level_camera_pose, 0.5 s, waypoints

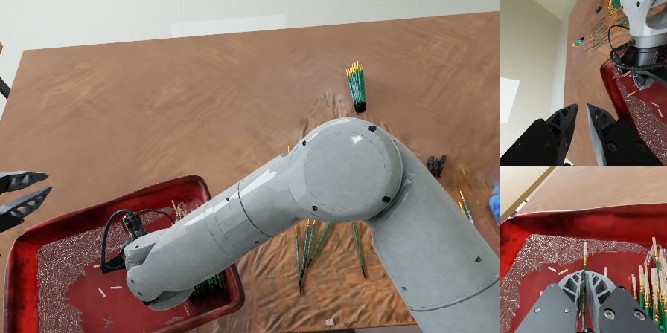R -248 699 214, -47 79 39, 83 24 51, 4. L -325 455 239, 45 55 70, 4 77 -63, 13. Camera 751, 0 86 51, 100 0 0
R438675304453579539583524551004 L419614310545555570504577437013

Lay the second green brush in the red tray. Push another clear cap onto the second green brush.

R443681297464585539590521539000
